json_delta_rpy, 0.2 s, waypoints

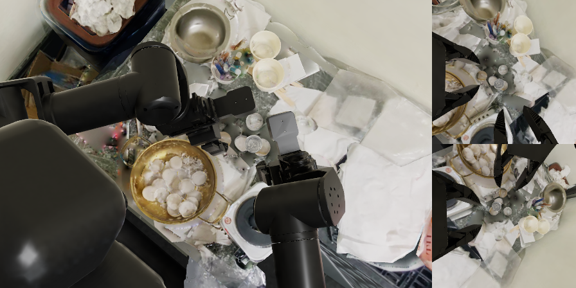R 396 -127 97, 20 30 -93, 84 -55 0, 56. L 369 16 72, 24 -17 -96, -59 -81 0, 57. Camera 133 -174 1351, 16 14 -98, 64 -77 0

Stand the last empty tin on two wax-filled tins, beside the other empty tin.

{"right": {"position": {"x": 3.4, "y": 6.2, "z": -2.8}, "rotation": {"roll": -0.3, "pitch": -0.1, "yaw": 0.5}, "grip": 0.60}, "left": {"position": {"x": -11.0, "y": 21.0, "z": 20.0}, "rotation": {"roll": -1.1, "pitch": -2.0, "yaw": 0.5}, "grip": 0.61}}
